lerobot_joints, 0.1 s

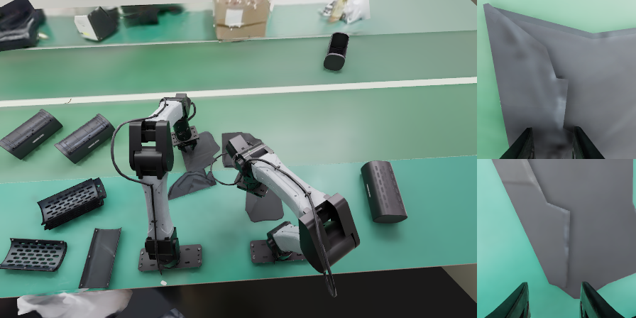R joints 28 70 50 -65 7 57, 185 -103 97, 13 -8 -99, -48 -88 1, 37. L joints -6 127 98 -61 0 -23, 417 139 18, -1 -1 -100, 31 -95 0, 28. Camera -155 -34 854, 52 -3 -85, -6 -100 0
{"right_j1.pos": 28.5, "right_j2.pos": 70.2, "right_j3.pos": 49.6, "right_j4.pos": -65.0, "right_j5.pos": 7.2, "right_j6.pos": 56.8, "right_grip.pos": 38, "left_j1.pos": -5.6, "left_j2.pos": 127.2, "left_j3.pos": 97.9, "left_j4.pos": -61.3, "left_j5.pos": 0.5, "left_j6.pos": -23.2, "left_grip.pos": 29}

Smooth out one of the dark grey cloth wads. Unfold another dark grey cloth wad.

{"right_j1.pos": 28.5, "right_j2.pos": 70.2, "right_j3.pos": 49.6, "right_j4.pos": -65.0, "right_j5.pos": 7.2, "right_j6.pos": 56.8, "right_grip.pos": 39, "left_j1.pos": -5.3, "left_j2.pos": 127.5, "left_j3.pos": 98.6, "left_j4.pos": -61.8, "left_j5.pos": 0.0, "left_j6.pos": -23.0, "left_grip.pos": 26}
